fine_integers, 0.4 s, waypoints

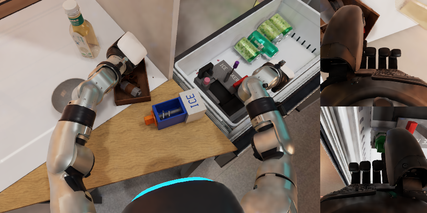R 364 -391 -33, 48 17 -86, 36 -93 2, 10, tips -62 88 181, -68 116 186, -56 85 122, -74 95 117, -93 101 109. L 500 17 40, 39 0 -92, -49 85 -20, 34, tips -25 -69 197, -26 -124 203, -29 -83 134, -49 -88 131, -70 -93 128. Camera 72 19 630, 40 -10 -91, -25 -97 0
36398,-39129,-3277,-29078,-5525,-8021,1047,-6187,8767,18100,-6754,11587,18581,-5594,8515,12201,-7429,9493,11675,-9254,10131,10865,50039,1651,4017,-7645,26449,-1505,3443,-2507,-6861,19668,-2620,-12403,20253,-2911,-8310,13428,-4910,-8751,13062,-6993,-9277,12812

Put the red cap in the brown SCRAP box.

36304,-39146,-4676,-29086,-5765,-8020,0,-6204,8725,18119,-6743,11545,18554,-5585,8519,12188,-7428,9493,11674,-9251,10131,10861,50064,1728,4035,-7651,26467,-1568,4060,-2503,-6943,19641,-2616,-12327,20221,-2911,-8311,13427,-4909,-8751,13061,-6991,-9278,12807
